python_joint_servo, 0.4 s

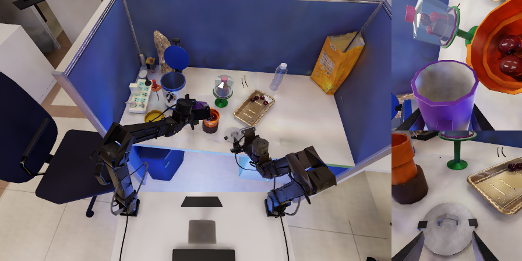R joints 19 84 10 51 2 0, 319 -190 57, 86 29 -41, 32 -95 1, 57. L joints -34 102 63 14 -13 67, 438 25 140, 81 -37 -46, -54 -13 -83, 50. Camera -172 12 916, 52 1 -85, 1 -100 -1
right.servo_j([0.326, 1.458, 0.174, 0.897, 0.031, 0.002])
right.gripper.move(0.057)
left.servo_j([-0.596, 1.787, 1.099, 0.240, -0.222, 1.174])
left.gripper.move(0.050)

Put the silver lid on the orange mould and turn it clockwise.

right.servo_j([0.324, 1.814, 0.299, 1.128, 0.001, -0.007])
right.gripper.move(0.058)
left.servo_j([-0.715, 1.823, 1.158, 0.222, -0.506, 1.458])
left.gripper.move(0.037)
